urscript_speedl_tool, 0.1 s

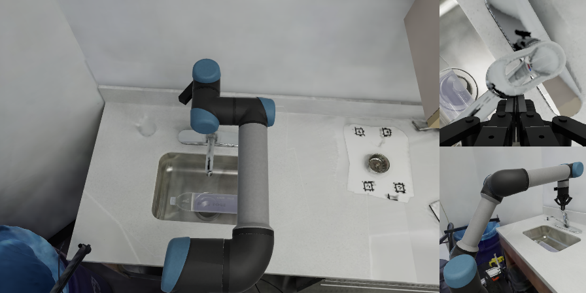R -32 1074 621, 1 100 -1, 58 0 82, 1. Camera 1252, 0 89 45, 100 0 0

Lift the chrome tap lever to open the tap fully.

speedl(in_tool([0.007, 0.007, -0.004, 0.00, 0.00, 0.00]), a=5)
rq_move(255)
